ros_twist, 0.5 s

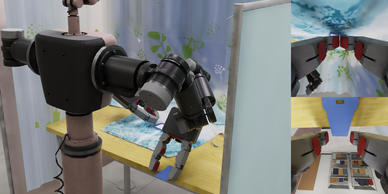R 158 -277 17, -62 4 -78, -6 -100 0, 79. L 539 29 31, 16 -85 -50, 98 18 0, 3. Camera -843 -989 752, 74 59 -33, 62 -78 0

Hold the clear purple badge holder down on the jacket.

right_twist: {linear: {x: 0.000, y: -0.001, z: -0.006}, angular: {x: 0.00, y: 0.00, z: -0.02}}
right_gripper: {position: 0.072}
left_twist: {linear: {x: 0.000, y: 0.000, z: 0.000}, angular: {x: 0.00, y: 0.00, z: 0.00}}
left_gripper: {position: 0.003}
